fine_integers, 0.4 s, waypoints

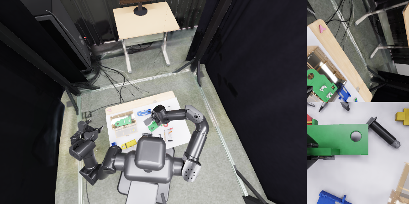R 360 -29 133, -2 1 -100, 75 66 -1, 12. L 257 444 304, 78 -28 -56, -34 -94 -1, 105. Camera 66 -6 1294, 38 2 -92, 8 -100 2
35957,-2939,13320,-12911,-28420,21,1179,25732,44385,30359,26104,-4625,13801,10460

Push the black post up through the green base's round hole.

37095,-5627,13841,-8859,-30097,67,0,25732,44385,30359,26104,-4625,13801,10460
